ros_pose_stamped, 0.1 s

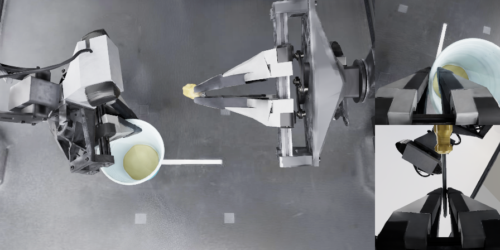R 7 -24 364, 0 98 -19, -91 -8 -41, 4. L 24 74 192, 4 -62 -78, -97 -21 11, 5. Camera -123 -4 691, 28 0 -96, 0 -100 0
right_pose: {position: {x: 0.0068, y: -0.0238, z: 0.3639}, orientation: {x: -0.649, y: 0.419, z: 0.342, w: 0.535}}
right_gripper: {position: 0.0040}
left_pose: {position: {x: 0.0236, y: 0.0738, z: 0.1919}, orientation: {x: 0.746, y: -0.579, z: 0.218, w: 0.246}}
left_gripper: {position: 0.0053}

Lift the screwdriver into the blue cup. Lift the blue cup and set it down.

right_pose: {position: {x: -0.0153, y: -0.0056, z: 0.3620}, orientation: {x: -0.620, y: 0.429, z: 0.400, w: 0.521}}
right_gripper: {position: 0.0000}
left_pose: {position: {x: 0.0213, y: 0.0618, z: 0.2048}, orientation: {x: 0.741, y: -0.580, z: 0.224, w: 0.256}}
left_gripper: {position: 0.0000}
